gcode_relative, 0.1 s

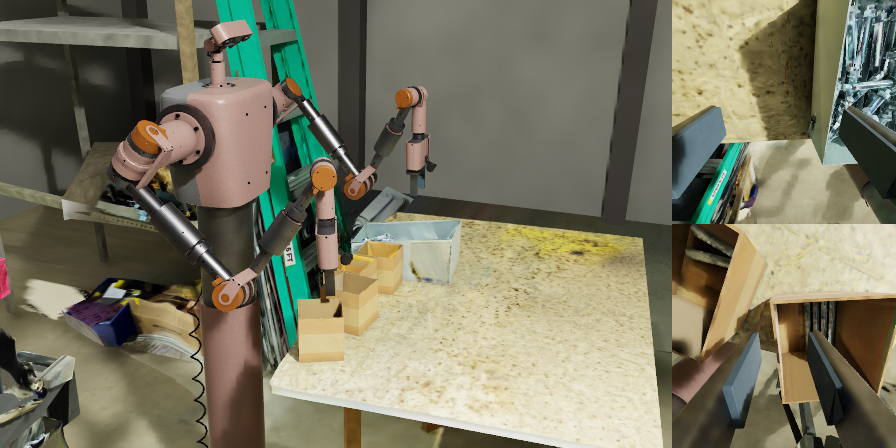R 408 -242 144, 6 0 -100, 35 -94 2, 31. L 456 411 205, 3 -1 -100, -1 -100 1, 78. Camera 948 -1676 862, -32 88 -34, 94 34 0

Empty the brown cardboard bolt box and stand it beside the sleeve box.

T1 G91 G1 X1.4 Y3.1 Z-0.4 A-0.1 B-0.1 C0.4 S30.2
